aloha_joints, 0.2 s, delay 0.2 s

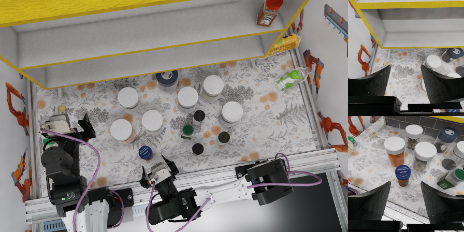R joints 98 103 66 -12 72 47, 102 101 139, 92 32 -24, 34 -94 2, 74. L joints 5 36 48 -23 5 1, 274 315 287, 97 -2 -22, -2 -100 0, 77. Camera 36 42 1130, 22 -4 -98, -18 -98 0
[0.089, 0.635, 0.844, -0.404, 0.088, 0.020, 0.81, 1.712, 1.794, 1.152, -0.215, 1.249, 0.821, 0.79]

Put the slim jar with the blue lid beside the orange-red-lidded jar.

[0.089, 0.635, 0.844, -0.404, 0.088, 0.020, 0.81, 1.739, 1.840, 1.162, -0.197, 1.292, 0.863, 0.79]
